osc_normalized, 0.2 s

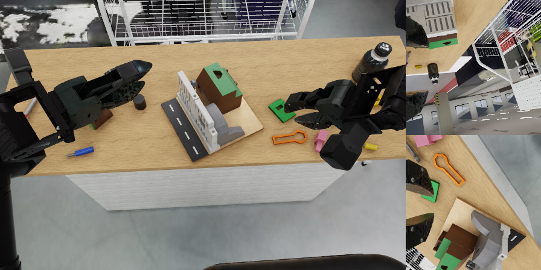R 475 -168 237, 40 34 -85, 44 74 50, 30. L 514 146 347, 58 -77 -26, -7 -37 93, 60. Camera 136 55 827, 45 -2 -89, -5 -100 0

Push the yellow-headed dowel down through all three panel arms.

[-0.068, -0.321, -0.065, 0.177, 0.193, -0.254, 0.38, 0.000, 0.000, 0.000, 0.000, 0.000, 0.000, -0.29]
